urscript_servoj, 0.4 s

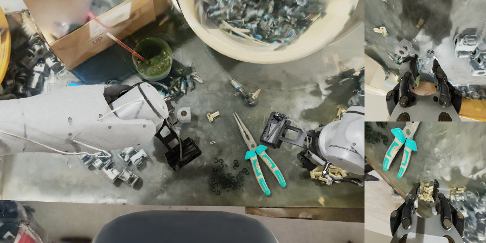R joints -20 -23 2 -110 -28 -19 63, 338 -262 53, 5 14 -99, 93 -38 0, 32. L joints -1 -66 24 -95 69 -47 -31, 385 65 49, 13 -10 -99, -60 78 -16, 34. Camera 193 -2 1144, 17 1 -98, 5 -100 0
servoj([-0.3570, -0.4035, 0.0320, -1.9173, -0.4894, -0.3274, 1.0916]) # right
rq_move(187) # right
servoj([-0.0117, -1.1472, 0.4250, -1.6536, 1.1995, -0.8161, -0.5458]) # left
rq_move(183) # left

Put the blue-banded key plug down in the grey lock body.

servoj([-0.3540, -0.2679, 0.0200, -1.9216, -0.5795, -0.5492, 0.9893]) # right
rq_move(188) # right
servoj([-0.0785, -1.3470, 0.5702, -1.6935, 1.1204, -0.8697, -0.8624]) # left
